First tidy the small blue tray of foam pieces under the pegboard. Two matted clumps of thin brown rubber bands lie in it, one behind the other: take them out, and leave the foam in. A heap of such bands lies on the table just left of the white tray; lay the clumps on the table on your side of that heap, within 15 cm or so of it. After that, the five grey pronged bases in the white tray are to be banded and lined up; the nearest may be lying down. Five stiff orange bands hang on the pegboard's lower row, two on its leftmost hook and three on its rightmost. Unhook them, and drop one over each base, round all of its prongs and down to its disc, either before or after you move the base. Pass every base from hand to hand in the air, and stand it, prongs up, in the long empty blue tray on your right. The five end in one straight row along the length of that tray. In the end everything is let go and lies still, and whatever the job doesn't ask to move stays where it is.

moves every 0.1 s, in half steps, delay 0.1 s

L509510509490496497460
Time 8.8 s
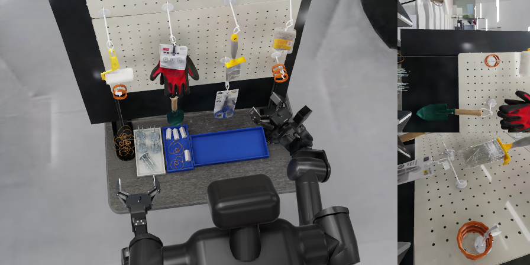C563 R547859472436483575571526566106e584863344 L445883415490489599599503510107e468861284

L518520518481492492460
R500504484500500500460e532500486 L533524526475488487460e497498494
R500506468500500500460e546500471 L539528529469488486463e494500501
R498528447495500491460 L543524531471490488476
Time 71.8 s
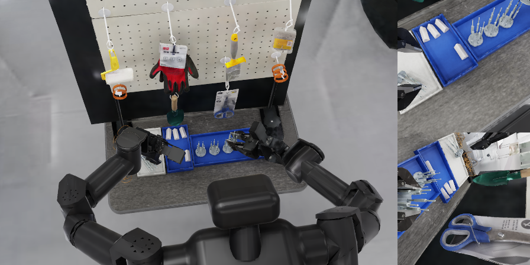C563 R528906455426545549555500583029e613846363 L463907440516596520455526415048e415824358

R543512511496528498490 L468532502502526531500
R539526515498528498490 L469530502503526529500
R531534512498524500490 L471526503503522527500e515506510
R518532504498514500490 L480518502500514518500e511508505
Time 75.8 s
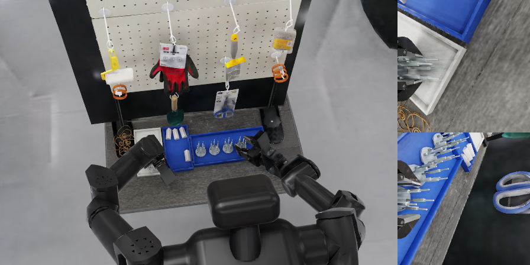C563 R537927461441547566574498567044e602853360 L449932445482595524420500440030e431829368

R514494484 L500466498
R519492480 L512444501503494490490
R521490478 L522432503504486484490
R521486478 L530442502505480478490
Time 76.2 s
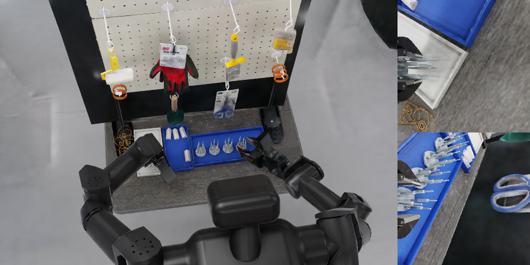C563 R540925458441547566574498567044e607852358 L450925444484596523422502438030e426827366

R519484478 L536458502505476472490
R516476482 L537472496505474472490
R512472485 L534478498505474472490
R507462493 L539482497506476470490
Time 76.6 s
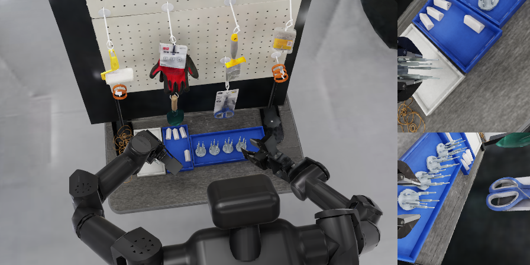C563 R543920455442547566574499567044e614850355 L457917444497597525435518426030e421826362

R504456497 L534480498505474472490
R497452496498502500500 L535482496503474472490
R491454493494502499500 L536480498503474472490e495524473
R479458489490500499506 L534482498501474472490e497526473
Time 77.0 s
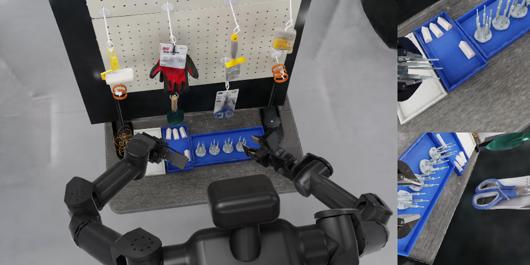C563 R542912454442549565575500566044e619847354 L464913444511595529455531416030e418829358

R475458489490500499506 L539484495502474470490
R469456490488500501505 L537484496502474470490
R467462490486500500500 L537486496500476470490
R465462492486500500500e491502511 L534486498497476471490
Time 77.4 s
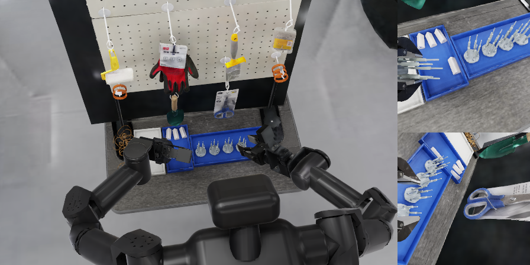C563 R537905450443556560575506566050e621844356 L472910443525591533479539410030e418833353

R463464489486502502500e485506510 L535486496495476471490
R459464487485502504500 L541486497496476469490
R461466487486500502500 L541488497496476469490
R461464489486500500500 L539488497494478469490
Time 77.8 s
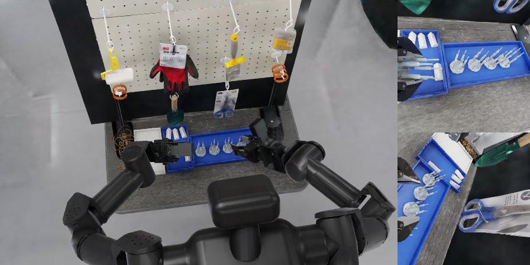C563 R531899447443562554576514564050e619845359 L478907442537585536503538407030e419837350

R461464489486500500500 L539488497494478469490
R459462489486500502500 L538488499494478469490
R461462491486502502500 L541490497492480469490
R461464491486502502500 L538492499492480469490
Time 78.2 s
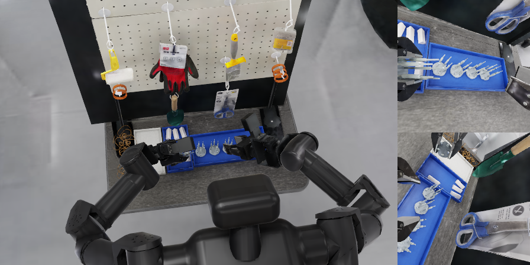C563 R524894444443568546576521561050e614845363 L486905441549578539525530408030e421842346

R461466489486500502500 L536492498492478469490
R465468490486500500500 L534494498490478469490
R467470492488500501500 L537492496490480467490
R468472494490500501500 L536494498490482467490
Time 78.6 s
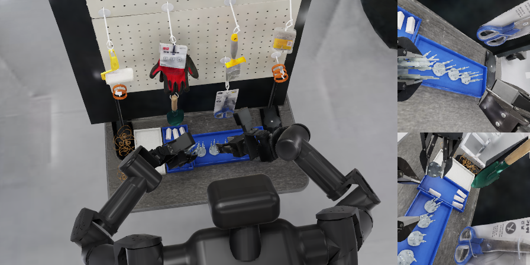C563 R517888441443573539576528558050e608845368 L494903441560568542544516412030e425847343

R474478495490502501500 L532498498489482471490
R482484498 L520498500494488481490
R488490499 L516498500494490483490
R490494497496500500500 L516496502494490483490
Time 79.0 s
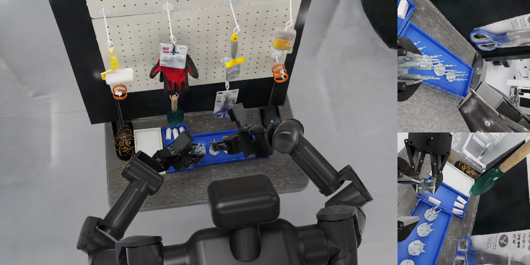C563 R513884440443575535576532556050e603846371 L499903440567560545554502416030e429851340

R490494497 L518496500494490483490
R492492499 L514498500496490485490e522518487
R494494497498500502500 L514498500496492485490e522516487
R494494497 L514500500496492485490
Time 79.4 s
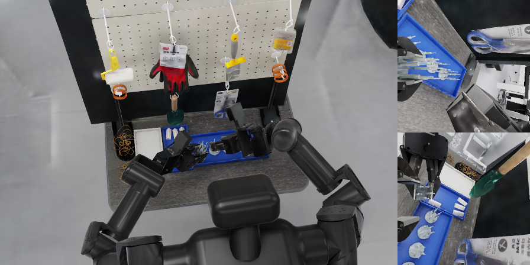C563 R512883439443575533576533555050e602846371 L502902440570554547559493420030e432853338

R494496499498500500500 L514498502496492485490
R496498500 L510498501495494491490
L504498500
hold
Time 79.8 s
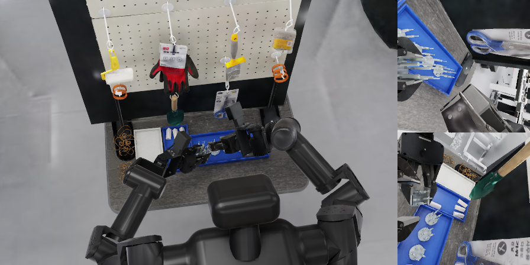C563 R511883439443575533576534555050e601846372 L505902440572550548561486422030e435855336

L502496502
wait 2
R485510504
R473520507500500498500
R463530508
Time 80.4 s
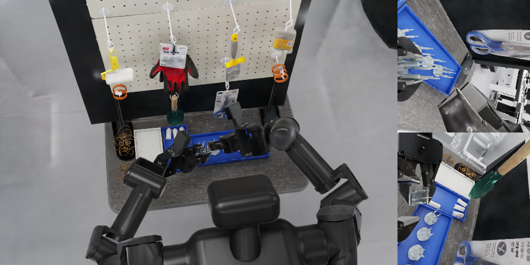C563 R510884440444576533577533555050e600846372 L505902440572550548562486423030e435855336

R462534512
R471532511
R475528509
R485516506500498500460
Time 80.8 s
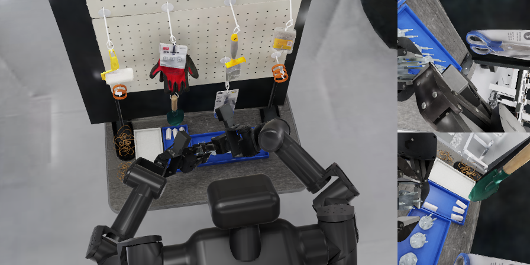C563 R504891442444576533577533555050e595846374 L505902440572550548562486423030e435855336

R494506499500498500460
R500500500500500498461
R496498498500500500474
R496498498500500500474
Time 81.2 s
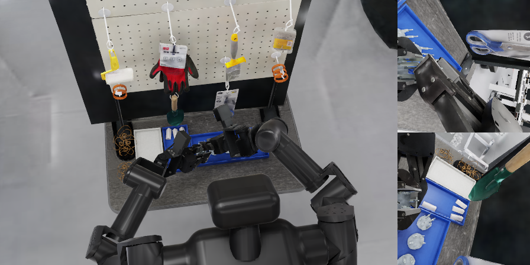C563 R503892443444576533577532555027e593846374 L505902440572550548562486423030e435855336

R496500498500500502474
L500500500502500500515
L500500500500500500515
L502500498500500498514
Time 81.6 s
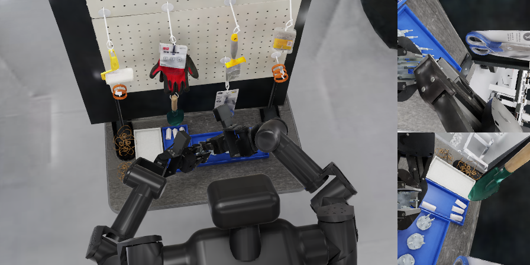C563 R502892443444576533577533555027e593846374 L505901440572550549562486423035e435855336

L500502498500500500505
hold
hold
hold
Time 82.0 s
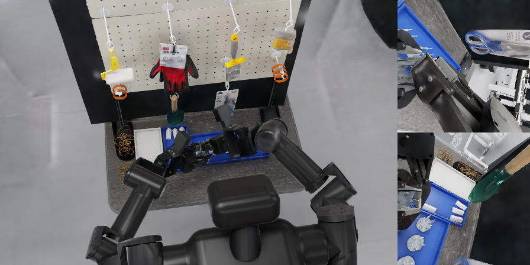C563 R502892442444576533577533555027e593846374 L505901440572550549562486423044e434855336

hold
L487494492
L476484485
R508500497 L456470483504494498518
R513500494 L446460481508490497518
R513500495 L456472483506492497513
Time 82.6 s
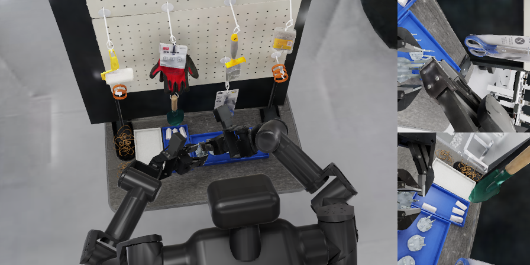C563 R503892442444576533576533555027e594846374 L499897437571548551563487424054e431855331

R523502497500500498490e522494499 L460468495515488496500
R533502496502498496490e533492496 L455460507523480493500
R549504508507498495490 L449458508527474493500
R555502515511498495490 L449460506525474493500
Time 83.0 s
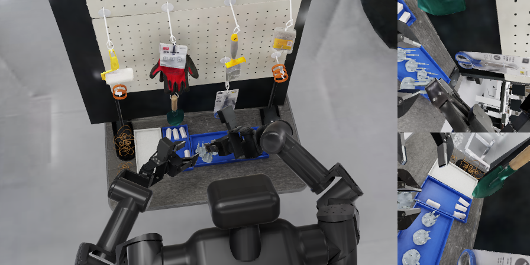C563 R507892441444576533576532556027e599845373 L491889437566538565571494430062e427855322

R564506522511498493490 L451458506525476493500
R566508524511498493490 L449458508527474493500
R569508529513498492490 L449460508527474491500
R569506527513498492490 L451460508525476491500
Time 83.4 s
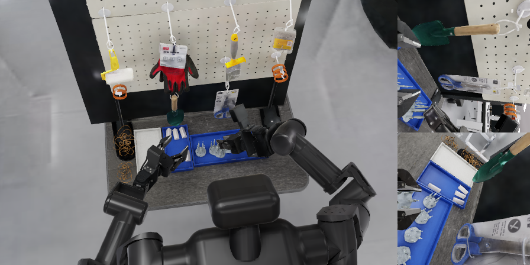C563 R519893446446575538577524560027e607843372 L481880439554520582583503444062e428856313

R568508524513496492490 L446462512525474493500
R567508526513496494490 L446460512525474493500
R568508524511498493490 L444462511525474491500
R570508525511498491490 L442460513525474491500
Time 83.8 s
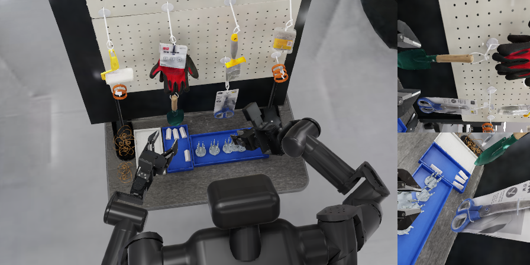C563 R532894452449574544576515563027e616839370 L471870442539501592592507461062e432858308

R567508526513498492490 L440462515525474493500
R567508526513498492490 L440460517525474493500
R562522524511498493490 L437458519525474493500
R558534523509498493490 L437456519527474491500
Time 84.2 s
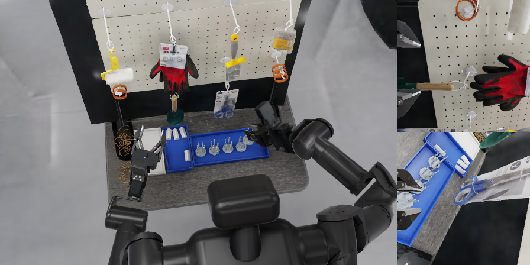C563 R544895457451571550575505566027e622836368 L459862445522481596598508479062e438861309

R537530511 L460474513517484494500
R519532506 L460476513515486496500
R509536509502500498490 L450466514519482496500
R505536505e487518494 L458472513517484496500
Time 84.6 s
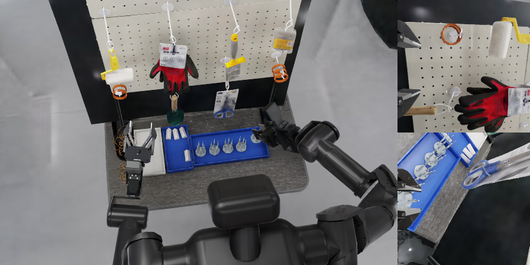C563 R551900461453571553575500566027e623835367 L450855447509467594600506493062e442862313

R500526500 L466476512513486495500
R498520500 L467478510513486495500e492496529
R498518502 L469478510513488495500e486494529
R498516500 L479486510510494499500
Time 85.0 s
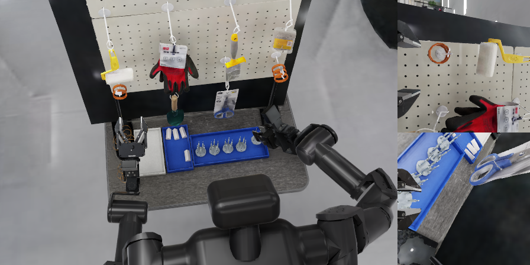C563 R552905461453571553575500566027e621838366 L443850449498459591600503503062e444863318

R498512500 L483488508508494499500
R498506500 L489494505504496498500
R498506500 L490492503502496498500e487494510
R498506500 L486492502504494498500e484494512
